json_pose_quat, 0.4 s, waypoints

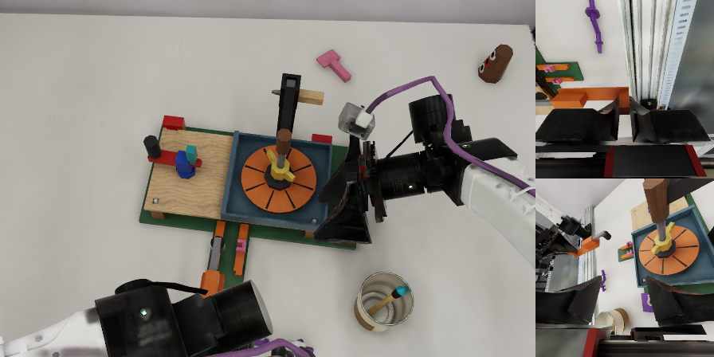R 294 -91 139, -3 93 -37, 84 -18 -51, 89. L 81 79 128, -3 -26 -97, -99 12 0, 18. Camera -12 22 863, 44 -4 -90, -1 -100 4
{"right": {"position": [0.294, -0.091, 0.139], "rotation": [0.498, -0.721, -0.404, -0.261], "gripper": 0.089}, "left": {"position": [0.081, 0.079, 0.128], "rotation": [0.098, 0.659, -0.741, 0.086], "gripper": 0.018}}

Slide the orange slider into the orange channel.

{"right": {"rotation": [0.499, -0.721, -0.404, -0.261], "gripper": 0.091}, "left": {"position": [0.088, 0.069, 0.069], "rotation": [0.095, 0.659, -0.741, 0.086], "gripper": 0.000}}
